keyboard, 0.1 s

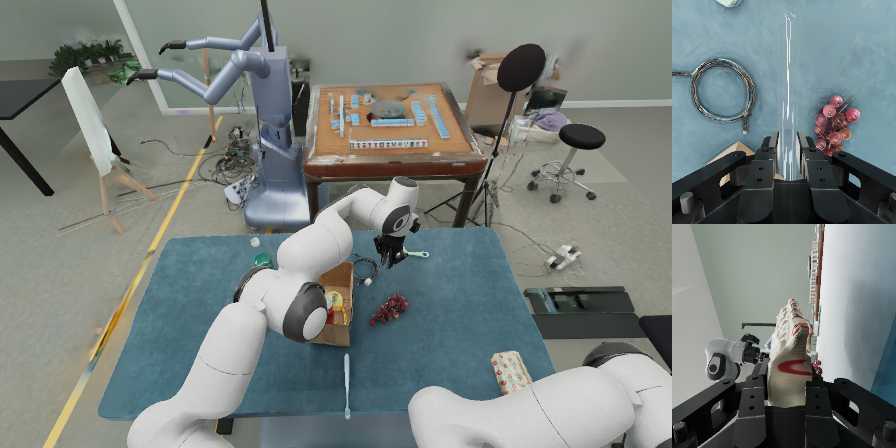R 490 1016 297, -31 -15 94, -4 99 15, 25. L 149 934 709, -10 99 -11, 72 -1 -70, 15. Camera 1086, -2 72 69, 100 3 0

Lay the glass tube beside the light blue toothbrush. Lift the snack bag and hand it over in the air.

R> a4 r6 w6 q1 x1 L> a2 r8 s3 x15
